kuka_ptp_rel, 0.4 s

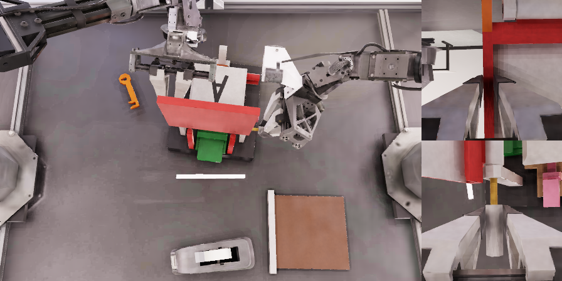R joints -28 -4 42 51 38 -51, 77 -112 103, -25 56 -79, 91 -13 -38, 14. L joints 33 31 -11 -42 109 -49, 93 78 158, -83 12 -55, -14 -99 0, 8. Camera -161 14 798, 30 -2 -96, -1 -100 1

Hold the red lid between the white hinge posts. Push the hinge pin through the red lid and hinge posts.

R: PTP_REL {A1 0.87, A2 2.04, A3 -2.43, A4 -0.40, A5 -0.28, A6 1.19}
R: GRIP(9.7)
L: GRIP(0.0)
